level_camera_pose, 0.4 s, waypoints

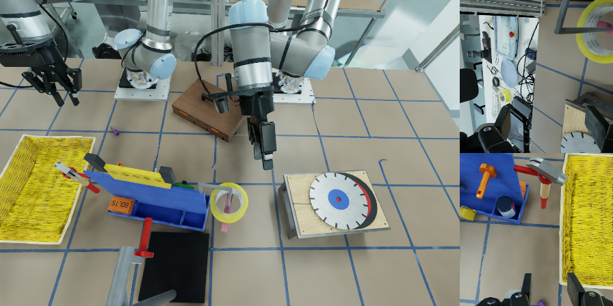R -445 499 435, 4 94 -34, -100 0 -10, 39. L 101 443 224, 17 69 -71, -8 72 68, 75. Camera 813, 5 87 49, 100 -5 0
R389625359504594466400500490039 L525611306517569429492572568075

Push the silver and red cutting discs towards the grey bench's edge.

L535603305517578440489562578076
